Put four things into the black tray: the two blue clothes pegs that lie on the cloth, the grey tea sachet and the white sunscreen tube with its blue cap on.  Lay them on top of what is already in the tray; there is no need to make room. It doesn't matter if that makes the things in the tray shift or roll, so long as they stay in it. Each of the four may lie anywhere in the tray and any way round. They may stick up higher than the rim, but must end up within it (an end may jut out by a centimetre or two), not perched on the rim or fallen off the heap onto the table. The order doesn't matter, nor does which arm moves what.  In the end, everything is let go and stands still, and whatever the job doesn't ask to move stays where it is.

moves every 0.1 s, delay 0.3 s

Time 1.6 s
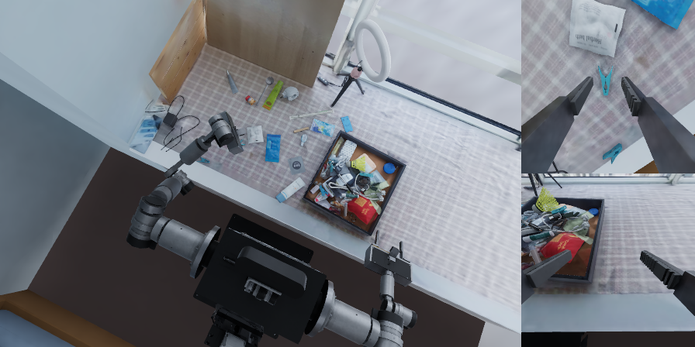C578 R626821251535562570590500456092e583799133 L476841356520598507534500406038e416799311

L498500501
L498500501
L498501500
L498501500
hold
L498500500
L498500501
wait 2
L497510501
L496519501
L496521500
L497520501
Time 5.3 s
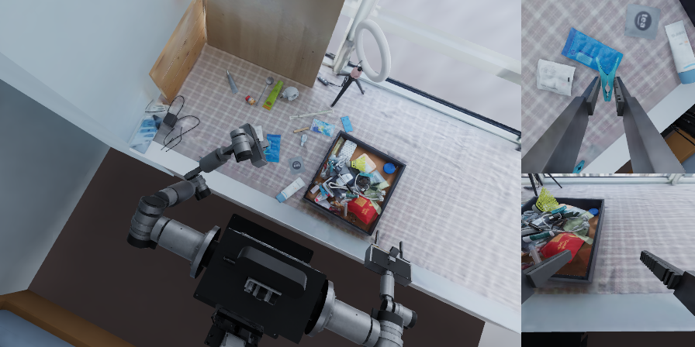C578 R626821251535562570590500456092e583799133 L503831340528596505534495406018e435800307

L553495468499500495490
L553494467499501494490
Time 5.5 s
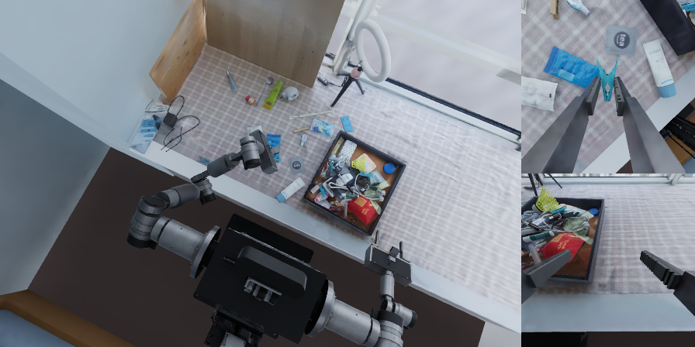C578 R626821251535562570590500456092e583799133 L517829331534594504533492406018e443800303

L553494467499501494490
L553495468499500494490
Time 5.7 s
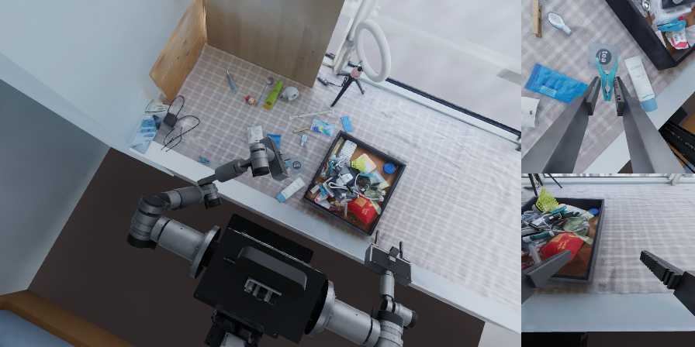C578 R626821251535562570590500456092e583799133 L529829324537593503532490406018e450799299

L554495468499500494490
L554495467499501494490
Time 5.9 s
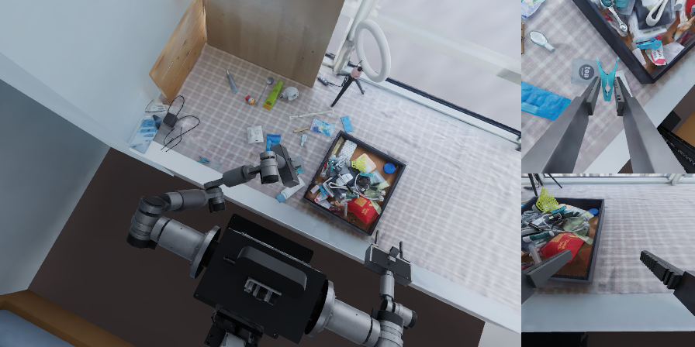C578 R626821251535562570590500456092e583799133 L540827317542591502531488406018e456798295

L553497468500501495490
L552501468500500496490
